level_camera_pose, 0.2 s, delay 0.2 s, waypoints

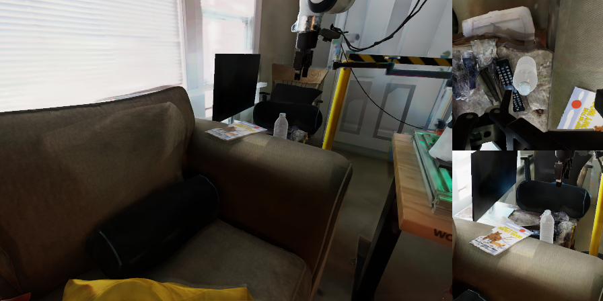R 306 108 934, 1 100 3, -58 3 -82, 88. Camera 469, 0 42 91, 100 -1 0
R577527484501600503442503418088

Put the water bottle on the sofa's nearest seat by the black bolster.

R572536493500600501440500420088
